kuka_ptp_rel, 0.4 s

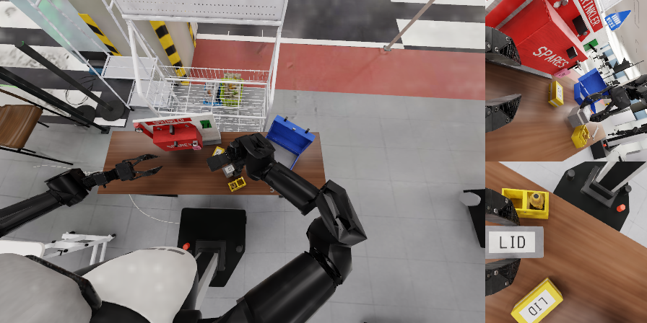R joints -65 -58 86 -106 -2 16 72, 396 -197 117, -13 22 -97, 87 49 -1, 45. L joints -39 68 -87 -87 27 -41 -14, 416 149 149, 39 -88 -26, -87 -26 -41, 43. Camera 240 -253 854, 26 0 -97, 2 -100 0

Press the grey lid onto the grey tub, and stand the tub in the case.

R: PTP_REL {A1 -1.67, A2 -4.43, A3 -3.74, A4 0.14, A5 -5.27, A6 8.60, A7 0.55}
R: GRIP(0.0)
L: GRIP(42.9)
